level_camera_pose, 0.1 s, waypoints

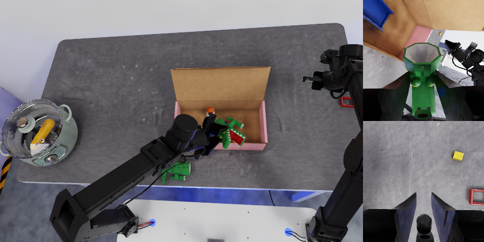R 384 841 483, -6 91 41, 98 13 -15, 24. L 31 757 286, 76 54 37, 35 -82 45, 38. Camera 944, -12 91 40, 99 13 0
R596710371494591541598513485024 L508689322576554537535418545038

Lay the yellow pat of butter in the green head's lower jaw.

R605714376507590543596506473023 L508689321576553537535418545000
